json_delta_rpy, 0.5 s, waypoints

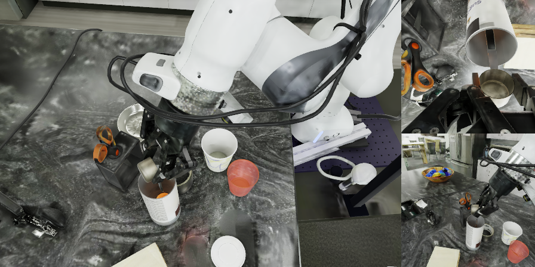R 495 317 230, 43 21 -88, -47 88 -2, 43. Camera 426 573 722, -4 -55 -83, -100 7 0

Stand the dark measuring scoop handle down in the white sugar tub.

{"arm": {"position": {"x": -0.5, "y": 0.6, "z": -2.6}, "rotation": {"roll": 0.4, "pitch": -0.5, "yaw": -0.3}, "grip": 0.03}}
